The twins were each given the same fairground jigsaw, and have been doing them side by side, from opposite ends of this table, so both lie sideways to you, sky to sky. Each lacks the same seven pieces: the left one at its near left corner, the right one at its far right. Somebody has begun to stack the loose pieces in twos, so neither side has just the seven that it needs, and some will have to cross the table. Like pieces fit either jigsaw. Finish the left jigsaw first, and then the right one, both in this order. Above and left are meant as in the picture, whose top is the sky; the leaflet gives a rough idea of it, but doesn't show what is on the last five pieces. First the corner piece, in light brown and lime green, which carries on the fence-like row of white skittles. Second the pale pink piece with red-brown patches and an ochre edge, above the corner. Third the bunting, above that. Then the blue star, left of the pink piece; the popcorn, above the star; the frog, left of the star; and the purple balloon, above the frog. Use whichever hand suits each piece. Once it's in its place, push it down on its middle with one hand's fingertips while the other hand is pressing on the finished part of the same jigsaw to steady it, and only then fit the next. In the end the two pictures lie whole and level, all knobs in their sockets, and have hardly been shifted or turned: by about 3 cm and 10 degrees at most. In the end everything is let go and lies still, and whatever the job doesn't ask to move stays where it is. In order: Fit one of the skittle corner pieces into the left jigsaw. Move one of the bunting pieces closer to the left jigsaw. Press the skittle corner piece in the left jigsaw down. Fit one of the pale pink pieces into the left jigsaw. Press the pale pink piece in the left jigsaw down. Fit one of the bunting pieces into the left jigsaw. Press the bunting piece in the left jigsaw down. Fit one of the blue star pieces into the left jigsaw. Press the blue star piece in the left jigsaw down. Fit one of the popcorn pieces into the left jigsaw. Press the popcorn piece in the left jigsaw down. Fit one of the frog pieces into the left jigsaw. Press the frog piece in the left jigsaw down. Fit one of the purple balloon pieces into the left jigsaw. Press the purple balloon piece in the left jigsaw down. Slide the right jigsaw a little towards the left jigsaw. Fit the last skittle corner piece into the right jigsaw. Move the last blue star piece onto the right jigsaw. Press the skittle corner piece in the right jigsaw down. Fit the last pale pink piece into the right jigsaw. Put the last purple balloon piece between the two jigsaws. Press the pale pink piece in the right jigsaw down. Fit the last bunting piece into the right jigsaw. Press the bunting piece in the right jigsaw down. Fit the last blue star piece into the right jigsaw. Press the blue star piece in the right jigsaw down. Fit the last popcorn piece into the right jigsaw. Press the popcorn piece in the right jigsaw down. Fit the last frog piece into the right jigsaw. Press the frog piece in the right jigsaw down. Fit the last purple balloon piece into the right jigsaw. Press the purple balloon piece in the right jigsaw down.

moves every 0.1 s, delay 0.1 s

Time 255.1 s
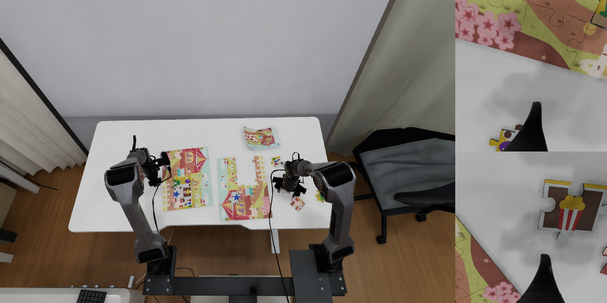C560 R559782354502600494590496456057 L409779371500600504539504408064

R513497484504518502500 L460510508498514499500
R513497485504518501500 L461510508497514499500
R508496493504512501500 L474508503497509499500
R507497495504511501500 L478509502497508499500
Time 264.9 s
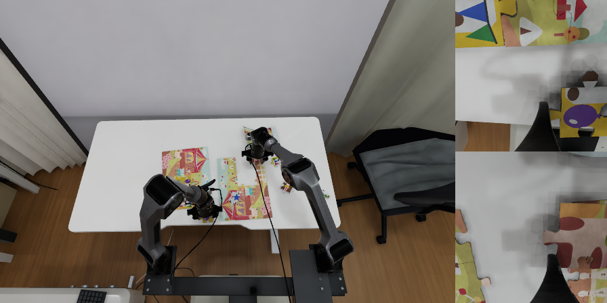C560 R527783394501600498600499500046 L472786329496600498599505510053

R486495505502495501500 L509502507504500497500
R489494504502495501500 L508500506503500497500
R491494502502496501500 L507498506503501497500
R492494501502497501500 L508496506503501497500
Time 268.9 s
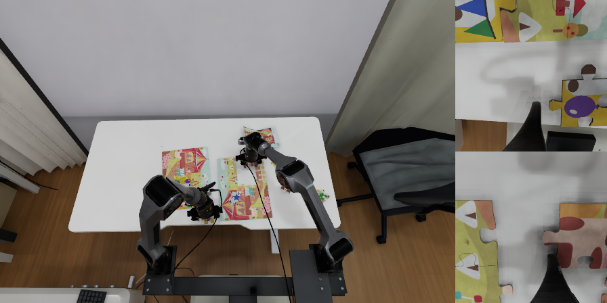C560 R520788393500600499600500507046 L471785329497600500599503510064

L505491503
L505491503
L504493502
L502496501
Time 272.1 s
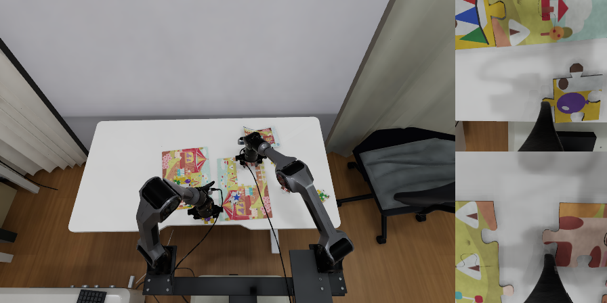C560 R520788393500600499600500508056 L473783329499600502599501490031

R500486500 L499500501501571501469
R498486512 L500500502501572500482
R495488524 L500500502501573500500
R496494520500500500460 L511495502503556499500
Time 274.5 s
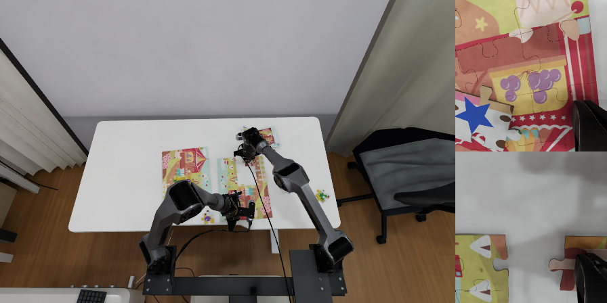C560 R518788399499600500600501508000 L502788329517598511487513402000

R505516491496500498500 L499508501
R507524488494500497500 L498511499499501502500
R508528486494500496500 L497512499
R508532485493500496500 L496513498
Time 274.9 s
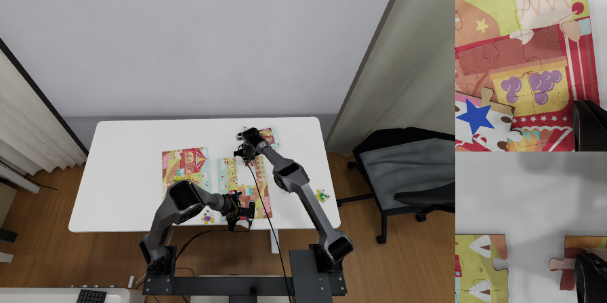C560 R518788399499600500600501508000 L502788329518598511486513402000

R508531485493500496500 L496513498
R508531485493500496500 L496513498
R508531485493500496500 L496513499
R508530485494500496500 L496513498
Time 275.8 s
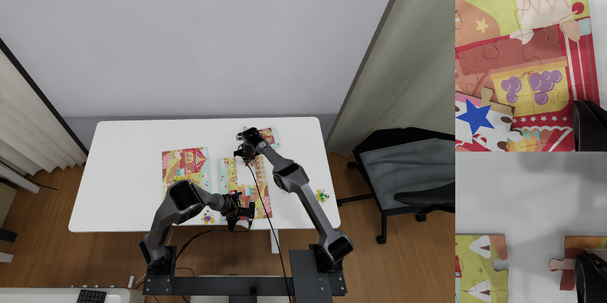C560 R518788399500600500600500508000 L502788329517598511486514402000

R506517490496500498500 L496512498
R505514491497500498500 L496512499
R504514492497500498500 L496513498
R505514491496500498500 L496513498
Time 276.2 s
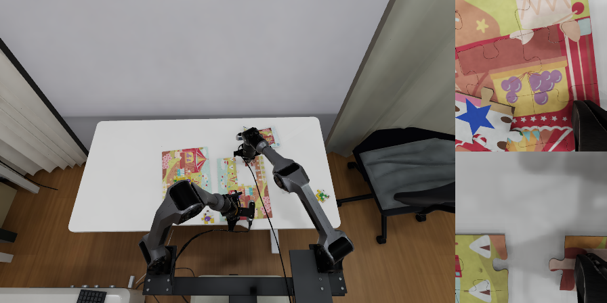C560 R518788399499600500600501508000 L502788329517598511486514402000

R505514491496500498500 L496512498
R504514492496500498500 L496513498
R504514492496500498500 L496513498
R504514492496500498500 L496512498
R504514492497500498500 L496513498
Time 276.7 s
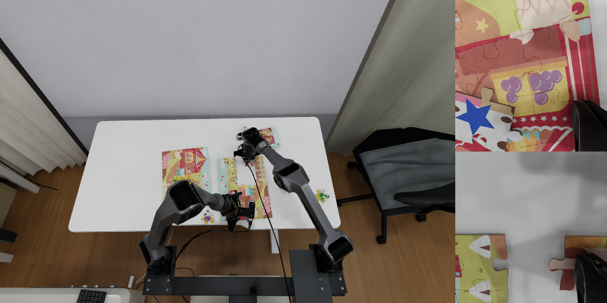C560 R518788399499600500600501508000 L502788329517598511486514402000

R504513492497500498500 L496513498
R504512493497500498500 L496512498
R504512493497500498500 L496512499
R504512493497500498500 L496513499
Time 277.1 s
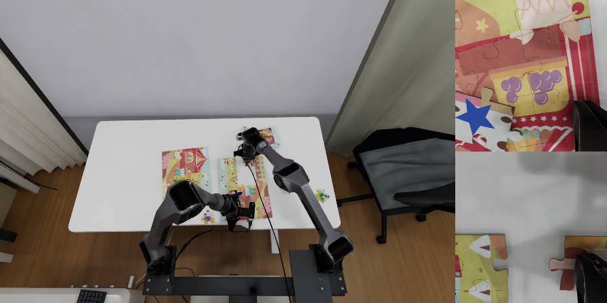C560 R518788399499600500600501508000 L502788329517598511487514402000

R504512493497500498500 L496513498
R504512493497500498500 L496513498
R504512493497500498500 L496512498
R504512493497500498500 L496512498
R504512493497500498500 L496513498
R504512493497500498500 L496513498
R502503496499500499500 L496512498
R500493499500500500500 L496513498
R500487499 L496513498
R501480499 L496513498
R501477499500500500540 L496512498
R499474501501500501540 L496512499
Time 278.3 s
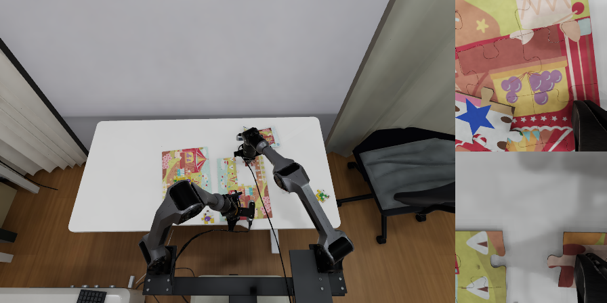C560 R519788397501600498600499508010 L502788329517598511487514402000

R511471505503493501540 L496513498
R524467508504487502532 L496513498
R525469511504486502518 L496512499
R529474514506485503507 L496512498
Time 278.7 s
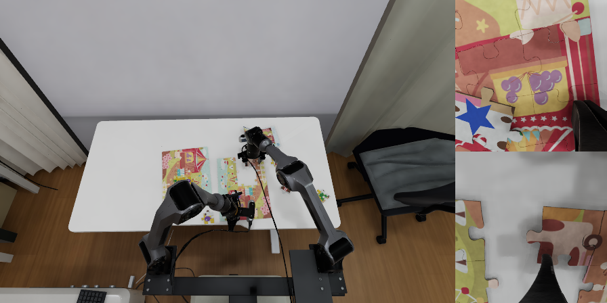C560 R525785395503600494599498516058 L502788329517598511487514402000

R532479514506483503500 L496513498
R528481512506484503500 L496513498
R531484513506484503500 L496513498
R533486513507483503500 L496512498
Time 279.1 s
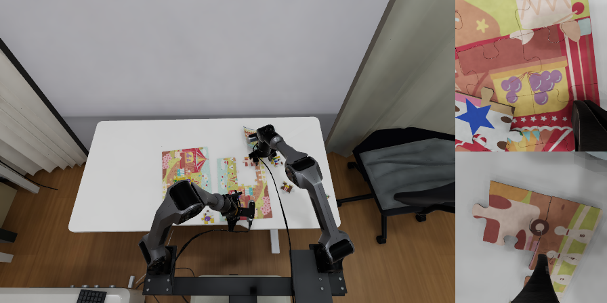C560 R538784395503600493594500534061 L502788329517598511487514402000

R530487513507484503500 L496513498
R527489513507485502500 L496513498
R521490512507487502500 L496512498
R516490512507488502500 L496512498
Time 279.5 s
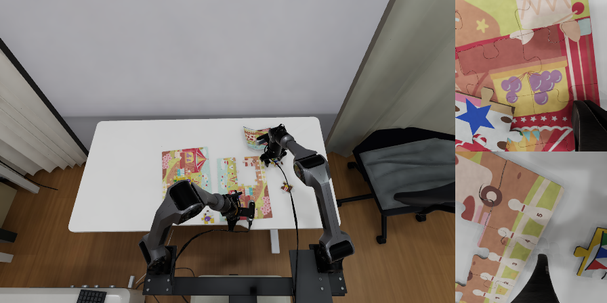C560 R549786395502600493587501549061 L502788329517598511487514402000

R513489512507490502500 L496513498
R510488513507492502500 L496512499
R507487513507494502500 L496512499
R503485513506496502500 L496513498
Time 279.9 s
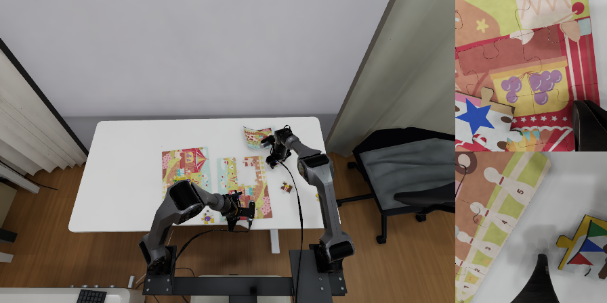C560 R555788394502600494582502557061 L502788329517598511487514402000

R499483513506474502500 L496513498
R497482513506452502500 L496513498
R497483513506435502500 L496513498
R497483513507429502500 L496512498
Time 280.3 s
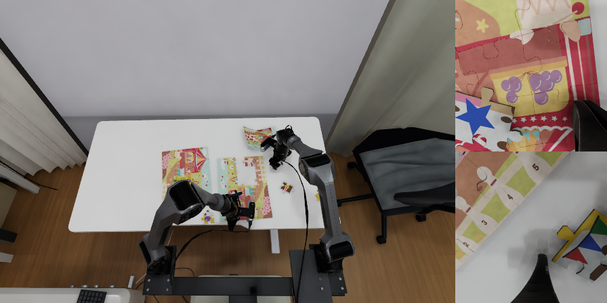C560 R556788394502600494560504580061 L502788329517598511487514402000

R497483513507427502500 L496512499
R496482513506427502500 L496513498
R495485513506450502500 L496513498
R495488512506474502500 L496512498
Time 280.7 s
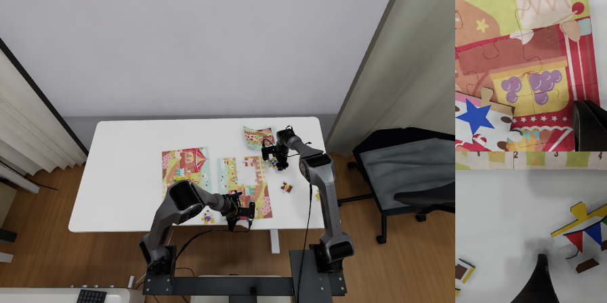C560 R557788395502600495477506597061 L502788329517598511487514402000

R494490512507492502500 L496512498
R494493510506498502500 L496513499
R494493509505499502500 L496513499
R494492509505499502500 L496512498
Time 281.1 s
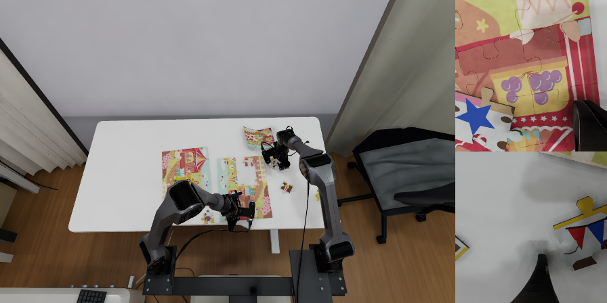C560 R557788395502600496471504596061 L502788329517598511487514402000

R494492509505500502500 L496512498
R495492508505500502500 L496513498
R495492508504500502500 L496513498
R495491508504500502500 L496513498
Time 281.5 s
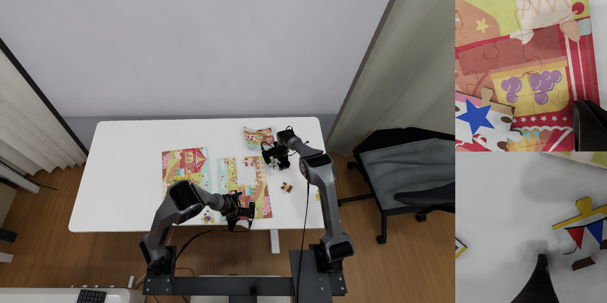C560 R557788396502600497471503596061 L502788329517598511487514402000

R495492507503500501500 L496513498
R497492506503500501500 L496513498
R498492505 L496512499
R499493505 L496512499
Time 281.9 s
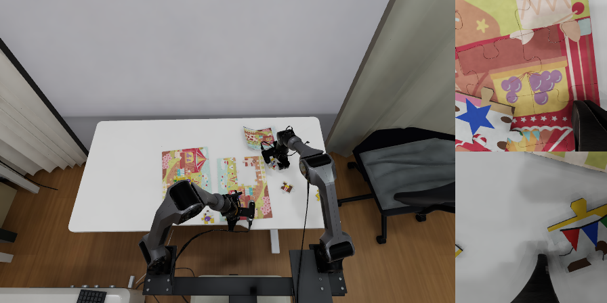C560 R556788397501600499471501596061 L502788329517598511487514402000

R499495503 L496513498
R500498501 L496513498
L496512498
L496513498
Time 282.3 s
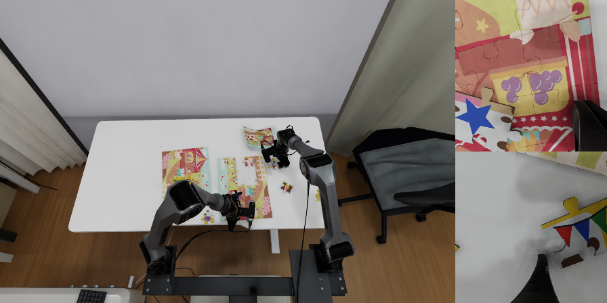C560 R556787397500600500471500596061 L502788329517598511487514402000

L496513498
L496512498
L496512498
R500497500 L496513498
R499494500 L496513498
R496495499500492500500 L496513498
R493497497500484499500 L496513498
R491501495500478499500 L496513498
R489503494499475499500 L496512498
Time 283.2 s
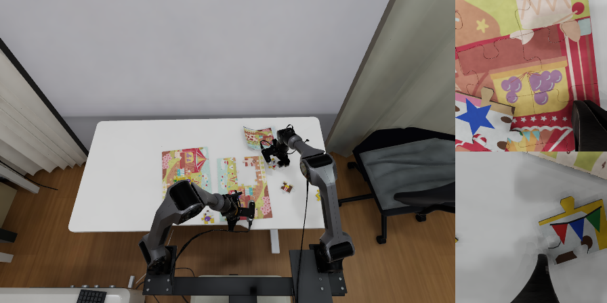C560 R555785398500600501463499593061 L502788329517598511487514402000

R490505493499474499500 L496512498
R490506492499474499500 L496513498
R493506494499482499500 L496513498
R496505495499490499500 L496512498
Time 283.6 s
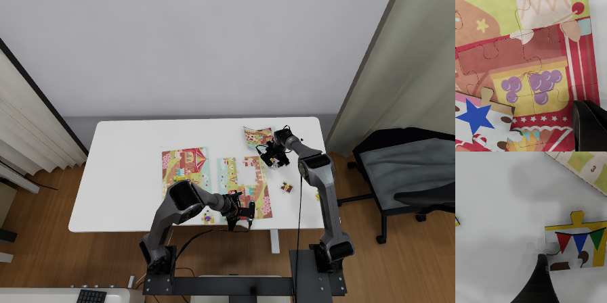C560 R551785397500600502437499578061 L502788329517598511487514402000

R499505495498496499500 L496512498
R500506495 L496513498
R500508496 L496513498
R500509496 L496512498
R500511498 L496512499
R499513498 L496513498
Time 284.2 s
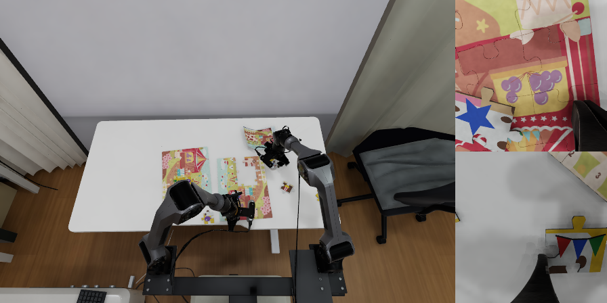C560 R551786397500600501436499577061 L502788329517598511487514402000

R500513496 L496513498
R501512494 L496512498
R501510494 L496512498
R501509493 L496513498
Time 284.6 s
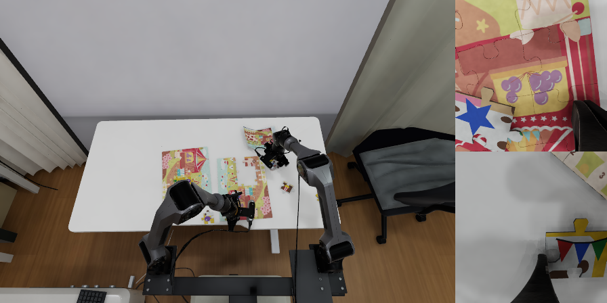C560 R551787397500600502436499576061 L502788329517598511487514402000

R501507494497499499495 L496513498
R501507494497499499495 L496513498
R501506495498499499495 L496512498
R500505496498499500495 L496513498
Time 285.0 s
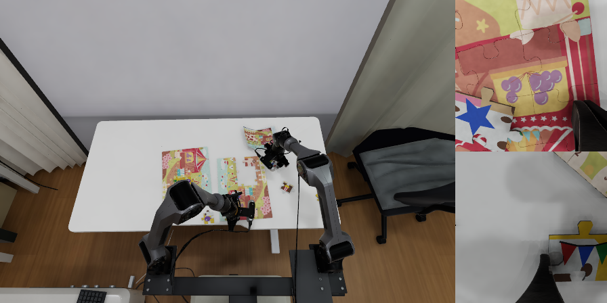C560 R551788397500600501435499576057 L502788329517598511487514402000

R500505496499500500495 L496513499
R500505497499500500495 L496513498
R500504497499500500495 L496512498
R500504497499500500495 L496512498
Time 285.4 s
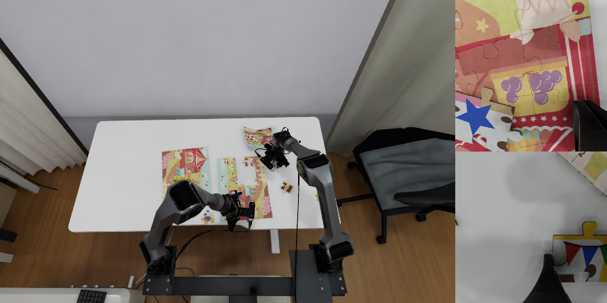C560 R551788396500600501435499576051 L502788329518598511487514402000

R500503497499500500495 L496513498
R500503497499500500495 L496513498
R500503497499500500508 L496513498
R500503497 L496513498
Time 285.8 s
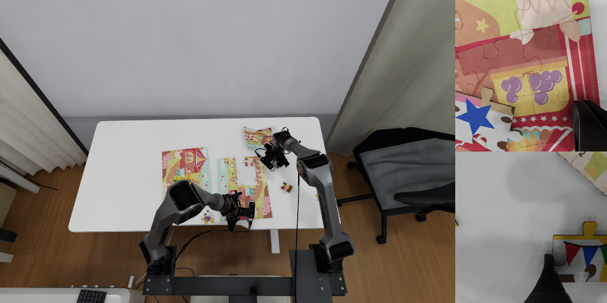C560 R551788396500600501435499576051 L502788329518598511487514402000

R500503498 L496512498
R500503498 L496512498
R500503498 L496513498
R500503498 L496513499
R500502498 L496512498
R500502498 L496512498
R500502498 L496513498
R500502498 L496513498
R500502498 L496512498
R500502498 L496512498
R500502498 L496513498
R500494499 L496513498
R500485501500501500500 L496512498
R487478504501508500500 L496512498
R474471508502516501500 L496513498
R462467512503522502500 L496513498
